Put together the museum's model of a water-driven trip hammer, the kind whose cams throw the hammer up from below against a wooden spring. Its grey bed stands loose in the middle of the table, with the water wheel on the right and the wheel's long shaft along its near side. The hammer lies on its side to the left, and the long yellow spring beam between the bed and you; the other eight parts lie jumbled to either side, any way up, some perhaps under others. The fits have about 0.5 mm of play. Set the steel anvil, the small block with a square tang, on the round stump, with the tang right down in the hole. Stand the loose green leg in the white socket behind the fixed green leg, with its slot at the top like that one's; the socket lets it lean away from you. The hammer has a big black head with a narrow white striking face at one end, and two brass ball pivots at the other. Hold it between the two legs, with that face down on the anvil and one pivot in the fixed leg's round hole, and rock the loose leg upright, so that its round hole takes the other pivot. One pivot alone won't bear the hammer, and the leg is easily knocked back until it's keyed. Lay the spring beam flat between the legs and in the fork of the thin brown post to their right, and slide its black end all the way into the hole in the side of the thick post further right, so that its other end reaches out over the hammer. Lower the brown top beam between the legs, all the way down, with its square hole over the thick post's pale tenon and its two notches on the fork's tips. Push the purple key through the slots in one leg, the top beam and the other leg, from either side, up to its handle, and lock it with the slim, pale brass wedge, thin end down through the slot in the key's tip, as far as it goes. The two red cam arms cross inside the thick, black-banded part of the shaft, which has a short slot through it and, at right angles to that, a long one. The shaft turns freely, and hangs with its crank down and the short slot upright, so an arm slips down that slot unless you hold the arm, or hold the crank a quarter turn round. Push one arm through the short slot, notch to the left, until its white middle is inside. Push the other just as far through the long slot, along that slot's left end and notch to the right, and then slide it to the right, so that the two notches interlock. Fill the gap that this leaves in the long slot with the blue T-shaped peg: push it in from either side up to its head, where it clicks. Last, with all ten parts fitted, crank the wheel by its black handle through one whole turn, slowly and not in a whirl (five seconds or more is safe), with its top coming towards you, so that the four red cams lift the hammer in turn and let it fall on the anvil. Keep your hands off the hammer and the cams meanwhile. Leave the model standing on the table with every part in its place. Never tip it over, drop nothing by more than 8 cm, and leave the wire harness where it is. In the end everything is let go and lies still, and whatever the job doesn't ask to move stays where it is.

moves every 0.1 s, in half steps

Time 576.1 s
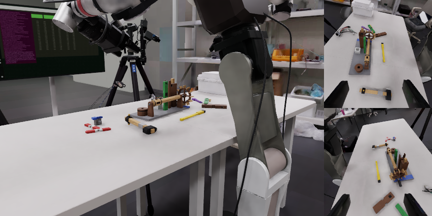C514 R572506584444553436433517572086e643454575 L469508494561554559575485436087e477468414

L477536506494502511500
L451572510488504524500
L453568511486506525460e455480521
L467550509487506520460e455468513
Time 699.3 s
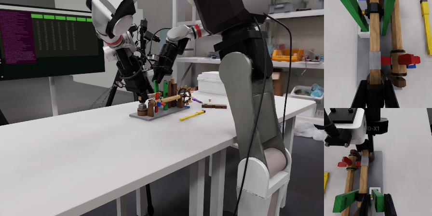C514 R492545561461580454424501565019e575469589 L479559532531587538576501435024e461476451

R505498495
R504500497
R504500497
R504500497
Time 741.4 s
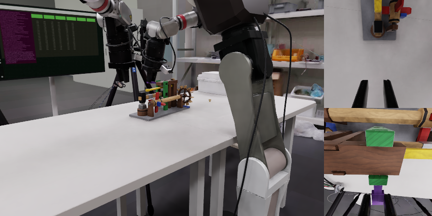C514 R485545568483597514437500422019e552462581 L460537513508599510576500435022e447451448

R506500497
R506500497
R506500497
R506500497
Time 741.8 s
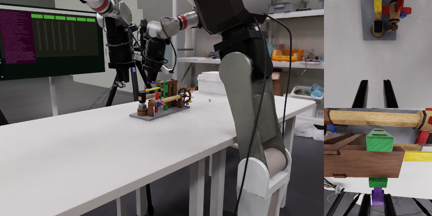C514 R486545568483597514437500422019e553462582 L460537513508599510576500435022e447451448

R506500497
R506500497e497490505
R504500497e497490505
R506500497
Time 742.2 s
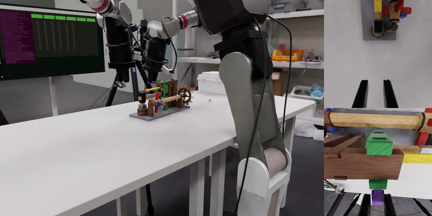C514 R486545567483597514437500422019e553461582 L460537513508599510576500435022e447451448

R506500497
R506500497
R506500497
R506500497
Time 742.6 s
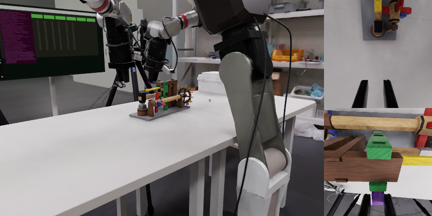C514 R487545567483597514437500422019e553461582 L460537513508599510576500435022e447451448

R506500497
R508500497
R506500497
R506500497
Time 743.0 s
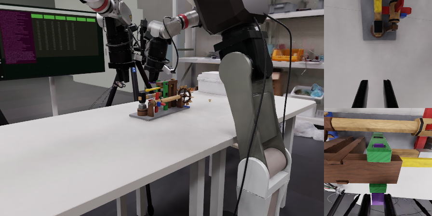C514 R488544566482597514437500422019e553461583 L460537513508599510576500435022e447451448

R507500495
R507500495
R507500495
R507500495
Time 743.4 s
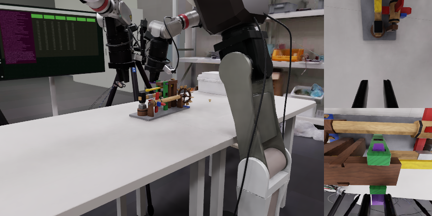C514 R488544565482597514437500422019e554461583 L460537513508599510576500435022e447451448

R507502495
R507502495e496490503
R506500497e496490503
R506500497
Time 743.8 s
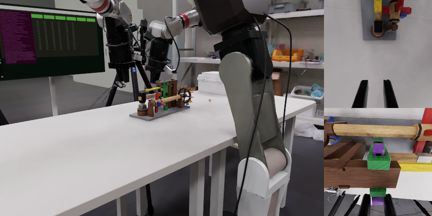C514 R489545565483597514437500422019e553460583 L460537513508599510576500435022e447451448

R505500495
R507500495
R507500495
R507500495
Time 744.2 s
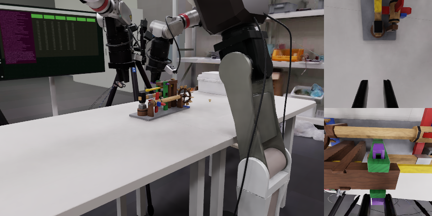C514 R490544564482597514437500422019e554460584 L460537513508599510576500435022e447451448

R507500495
R507502495
R505502495
R504500497
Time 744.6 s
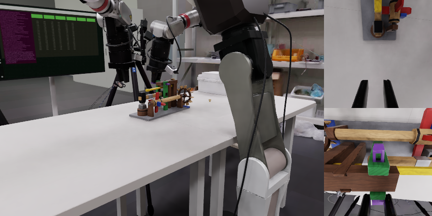C514 R491545564483597514437500422019e554460584 L460537513508599510576500435022e447451448

hold
hold
hold
R502500500500500500514
R500500500500500500510
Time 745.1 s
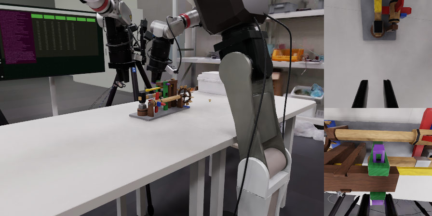C514 R491545563483597514437500422025e554460584 L460537513508599510576500435022e447451448

R500500500500500500507
hold
R502474500
R504448497
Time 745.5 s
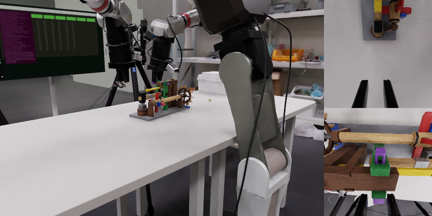C514 R492542563484598514437501422029e555459585 L460537513508599510576500435022e447451448

R516440512494520501500
R535450527488538502500
R560468549486548500511
R580484560486552498511e573470549
